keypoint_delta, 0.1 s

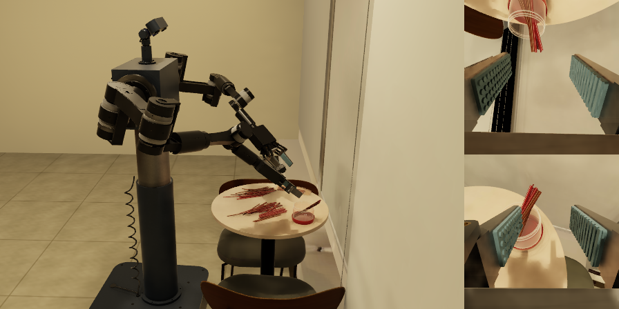R 241 733 1604, 73 64 21, 28 0 -96, 47. L 218 696 1775, 60 59 -54, 66 1 75, 58. Camera 891, 0 34 94, 100 0 0

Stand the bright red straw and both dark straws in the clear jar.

R484481480497500511503500487 L500500500503500503497500497
